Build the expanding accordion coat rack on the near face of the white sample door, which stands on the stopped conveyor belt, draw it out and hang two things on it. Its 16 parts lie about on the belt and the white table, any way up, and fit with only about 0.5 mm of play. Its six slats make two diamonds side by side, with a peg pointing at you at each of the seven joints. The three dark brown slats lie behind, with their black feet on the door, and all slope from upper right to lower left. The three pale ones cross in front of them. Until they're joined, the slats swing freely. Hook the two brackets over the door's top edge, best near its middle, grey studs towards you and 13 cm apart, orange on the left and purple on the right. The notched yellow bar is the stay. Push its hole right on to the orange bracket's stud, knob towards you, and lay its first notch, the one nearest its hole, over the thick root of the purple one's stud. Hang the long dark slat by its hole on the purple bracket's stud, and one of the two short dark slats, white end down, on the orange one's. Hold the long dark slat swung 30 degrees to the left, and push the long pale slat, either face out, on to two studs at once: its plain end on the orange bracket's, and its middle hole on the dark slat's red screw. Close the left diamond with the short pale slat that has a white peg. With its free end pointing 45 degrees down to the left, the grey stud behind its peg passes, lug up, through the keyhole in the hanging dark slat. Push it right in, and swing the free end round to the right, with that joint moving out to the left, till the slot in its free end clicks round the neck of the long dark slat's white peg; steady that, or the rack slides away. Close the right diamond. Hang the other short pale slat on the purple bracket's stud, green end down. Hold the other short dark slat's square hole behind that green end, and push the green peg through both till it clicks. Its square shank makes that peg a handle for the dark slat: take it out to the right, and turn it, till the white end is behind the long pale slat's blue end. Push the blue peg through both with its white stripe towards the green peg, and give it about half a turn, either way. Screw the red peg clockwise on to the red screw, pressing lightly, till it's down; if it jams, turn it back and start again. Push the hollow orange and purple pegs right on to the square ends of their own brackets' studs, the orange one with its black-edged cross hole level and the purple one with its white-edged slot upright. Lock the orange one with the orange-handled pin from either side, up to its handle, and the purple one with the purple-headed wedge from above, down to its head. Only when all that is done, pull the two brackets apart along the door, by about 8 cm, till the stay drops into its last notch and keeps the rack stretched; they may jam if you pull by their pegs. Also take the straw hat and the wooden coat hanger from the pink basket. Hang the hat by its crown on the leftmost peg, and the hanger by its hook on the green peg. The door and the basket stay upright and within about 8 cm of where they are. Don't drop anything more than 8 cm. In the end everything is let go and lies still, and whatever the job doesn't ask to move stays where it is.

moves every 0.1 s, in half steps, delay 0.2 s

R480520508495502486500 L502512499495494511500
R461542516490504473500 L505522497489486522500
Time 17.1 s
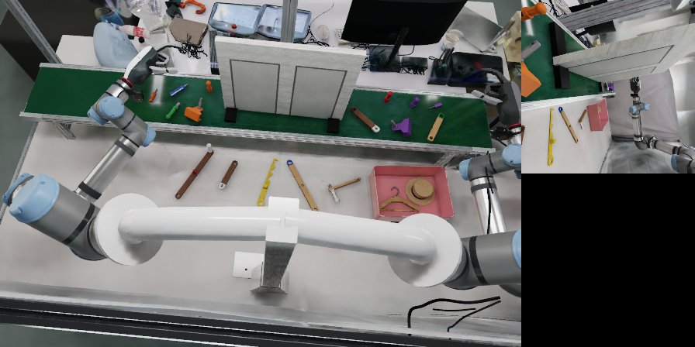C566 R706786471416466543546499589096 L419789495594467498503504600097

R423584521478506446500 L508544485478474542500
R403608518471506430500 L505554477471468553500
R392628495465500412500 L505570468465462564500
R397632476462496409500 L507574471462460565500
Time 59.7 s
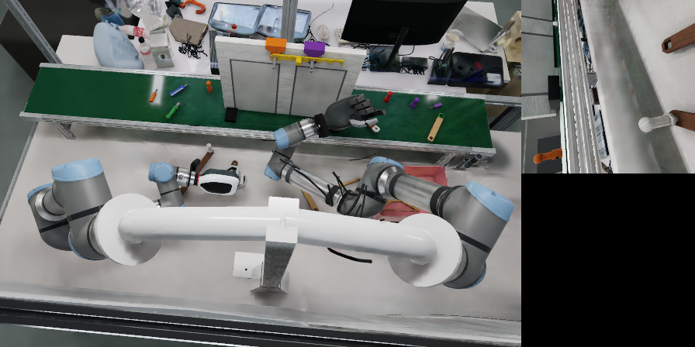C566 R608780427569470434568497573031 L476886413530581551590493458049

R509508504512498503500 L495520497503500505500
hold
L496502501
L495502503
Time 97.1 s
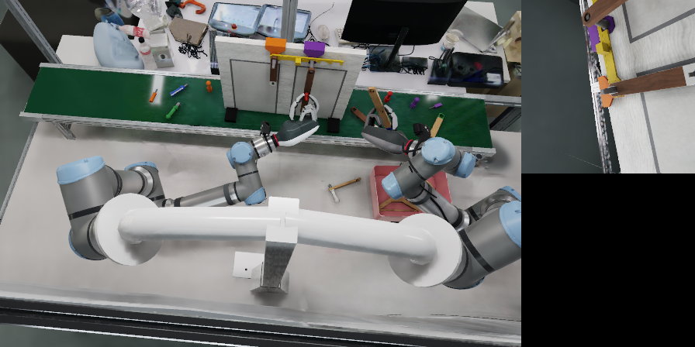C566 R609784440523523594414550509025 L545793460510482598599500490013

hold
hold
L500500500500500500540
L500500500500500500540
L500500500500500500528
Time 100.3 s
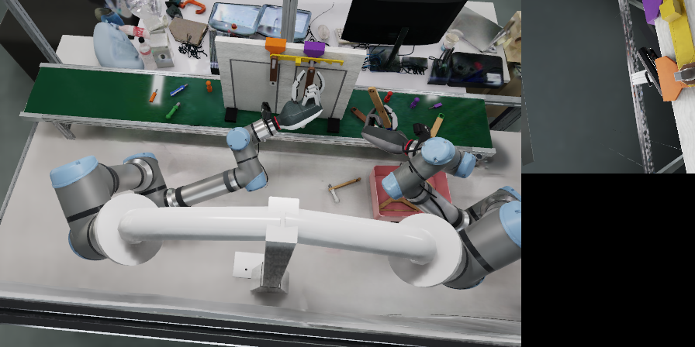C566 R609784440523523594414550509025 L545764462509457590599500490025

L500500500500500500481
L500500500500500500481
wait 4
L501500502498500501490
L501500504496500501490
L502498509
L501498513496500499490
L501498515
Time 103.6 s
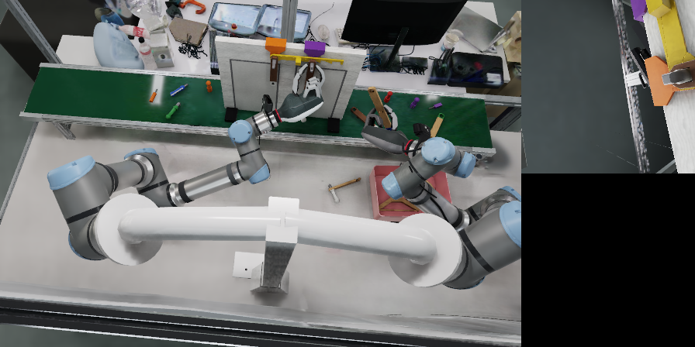C566 R609784440523523594414550509025 L546764469509459591600501490025

hold
L500500502500500502529
L500500502500500502529
L498500501500498502524
L498500500500500500508
L498500500500500500505
L502502499500500500505
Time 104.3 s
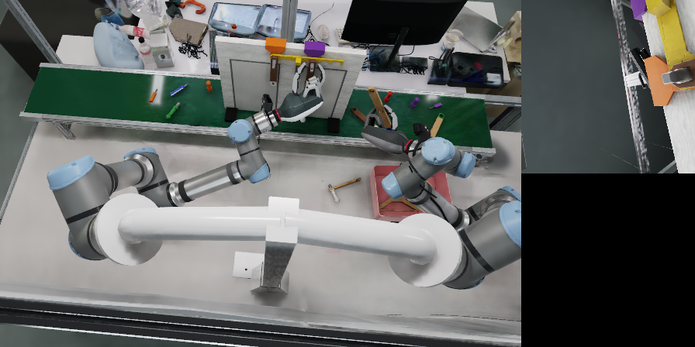C566 R609784440523523594414550509025 L545763470509459591600501491039

L500504502500500500505
L500504502500498500505
L502502499500500500505
L500504500500500500505
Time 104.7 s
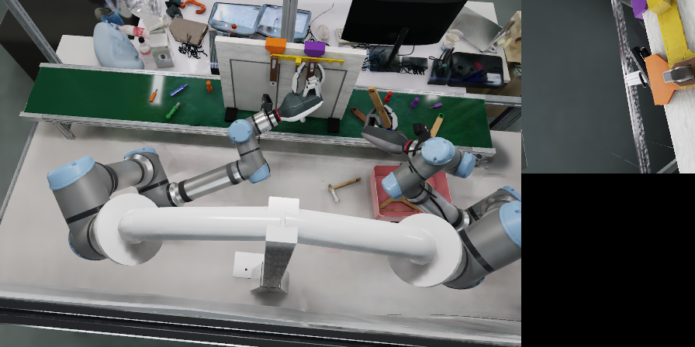C566 R609784440523523594414550509025 L545763470509458591600501491040

L500500498500500500505
L501500494500500500505
L498502491500500500505
L498498467500500500505
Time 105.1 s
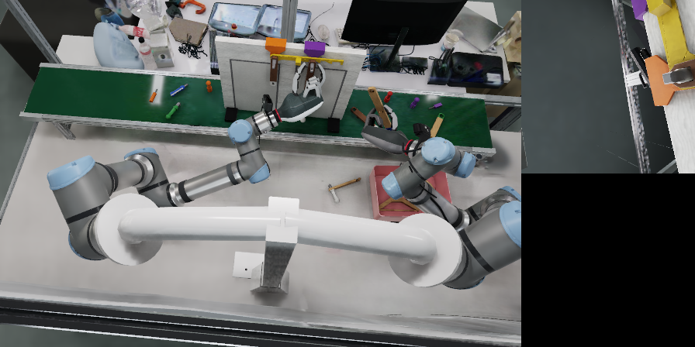C566 R609784440523523594414550509025 L545764470509459591600501491040

L494498445500500500505
L494500439500500500505
L493500449500500500505
L496502472500500500505
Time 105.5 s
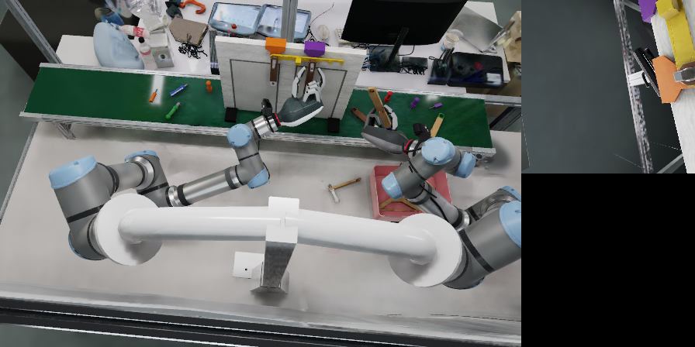C566 R609784440523523594414550509025 L545763462509459591600501491040

L497500487500500500505
L498502500500500500505
L500500500500500500505
L500500500500500500505
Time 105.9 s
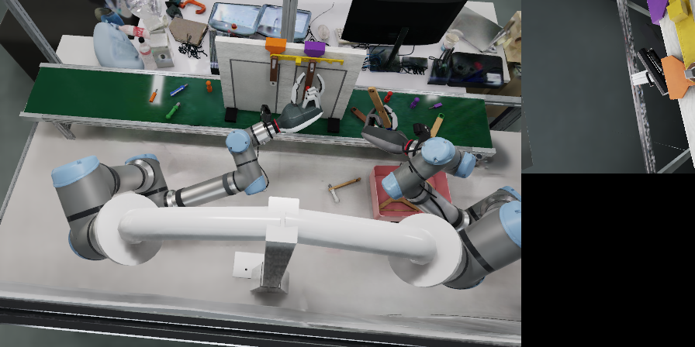C566 R609784440523523594414550509025 L544764459509459591600501491040

L500498500500500500505
L499526487499502506505
L500552475495502513505
L498604454493504529505
L499636444492506541505
L493662441497508555505
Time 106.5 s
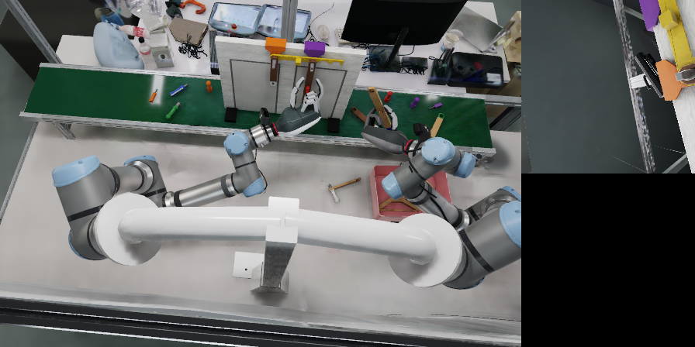C566 R609784440523523594414550509025 L544772455513462592599509490040

L490664446504506561505
L493666453511504566505
L500666455515504567505
L506650483513498559505
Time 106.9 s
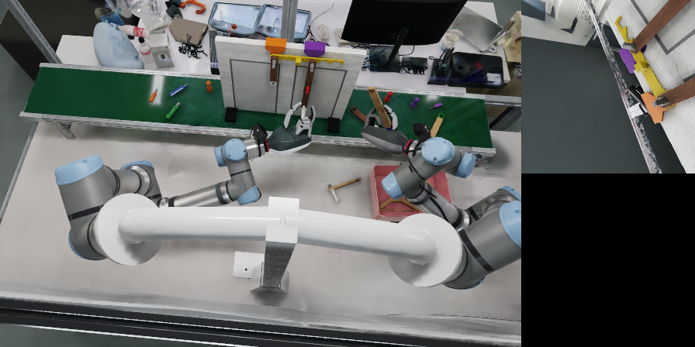C566 R609784440523523594414550509025 L543801445529468590589544487040

L507628506509494547505
L505576532506492526505
L504536536503496513505
L502504527501498502505
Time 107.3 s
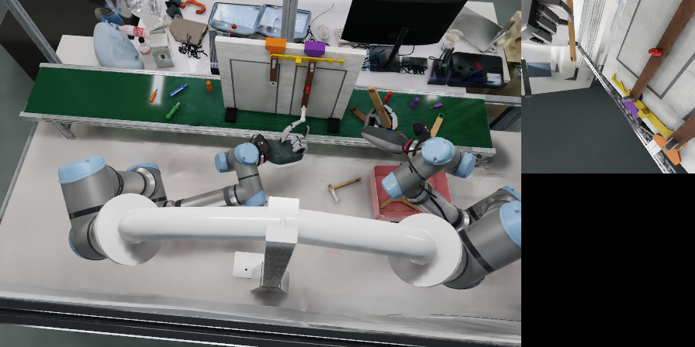C566 R609784440523523594414550509025 L543825444536473589571570492040

L501498515500500500505
L500496502500500500505
L500498502500500500505
L497500503500498500505
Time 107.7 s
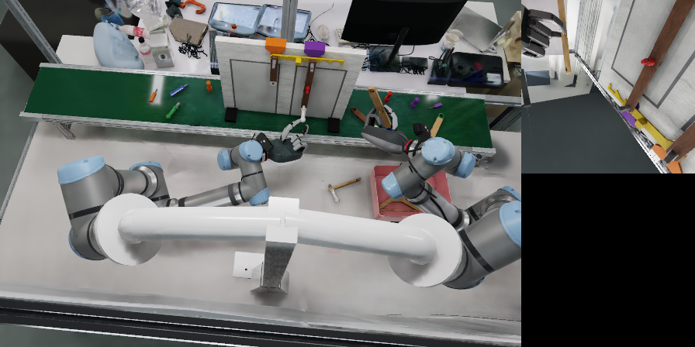C566 R609784440523523594414550509025 L544826447536473589570571493040

L501496502500500500505
L501496502500500500505
L502500499500500500505
L498500501500500500505
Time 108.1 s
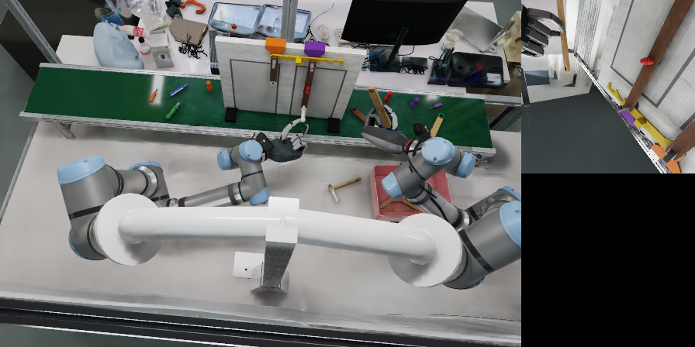C566 R609784440523523594414550509025 L544825448536473589570571493040

L498502501500500500505
L499504498500500500505
L498500501500500500505
L500500500500500500505
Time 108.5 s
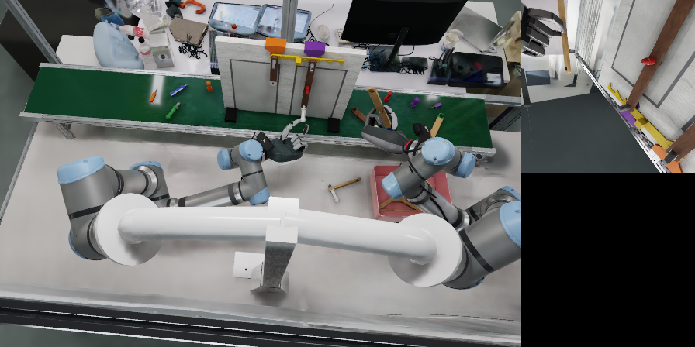C566 R609784440523523594414550509025 L544825448536473589570571493040

L502500499500500500505
L500498500500500500505
L500498500500500500505
L502500499500500500505
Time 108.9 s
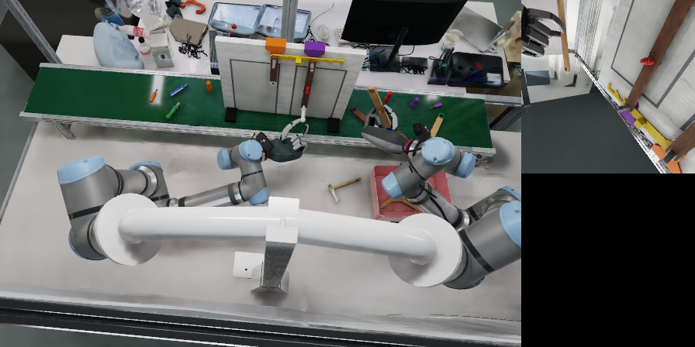C566 R609784440523523594414550509025 L543826448536473589570571493040

L500498502500500500505
L500498502500500500505
L500502498500500500505
L500500502500500500505
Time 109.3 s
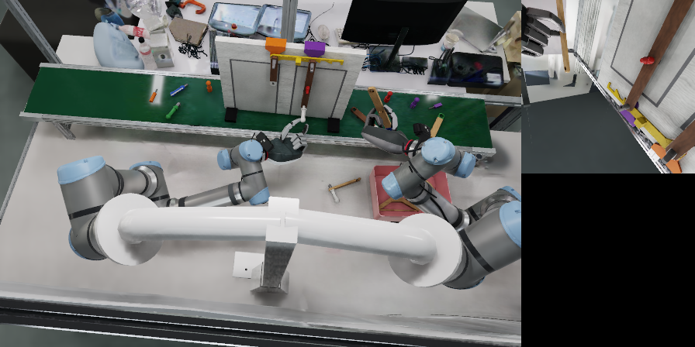C566 R609784440523523594414550509025 L544826448536473589570571492040

L500500500500500500505
L503502497500502500505
L500500502500500500505
L500500502500500500505
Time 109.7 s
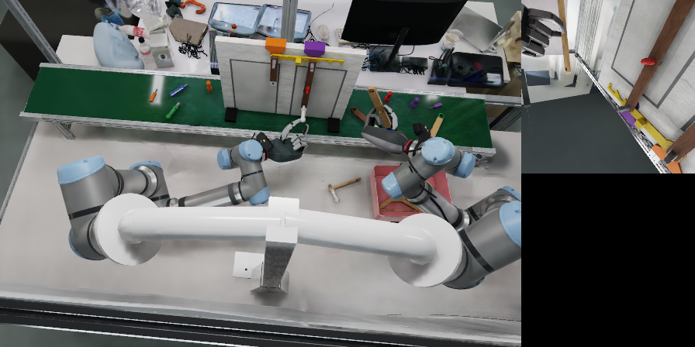C566 R609784440523523594414550509025 L544826448536473589570571493040

L498502500500500500505
L500500500500500500505
L500500500500500500505
L500500500500500500505
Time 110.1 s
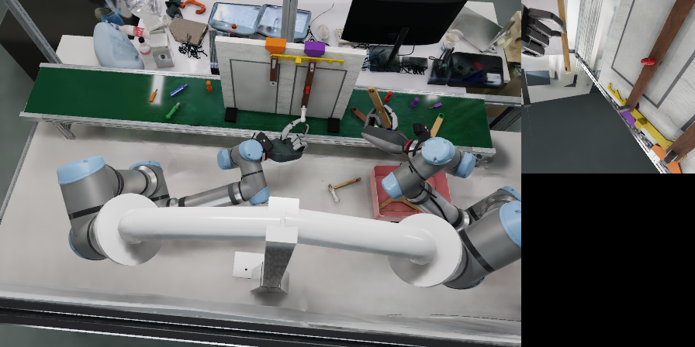C566 R609784440523523594414550509025 L544826448536473589570571493040

L500500500500500500505
L500498500500500500505
L501498506500498500505
L502498511500498500505
L502498527
L503498538
L505498548
L507498551
L505498542
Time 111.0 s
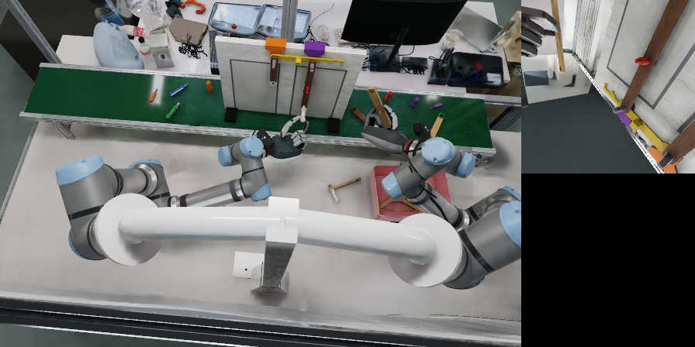C566 R609784440523523594414550509025 L544825454535473590570571493040

L503498531
L501498513
L501500506
hold
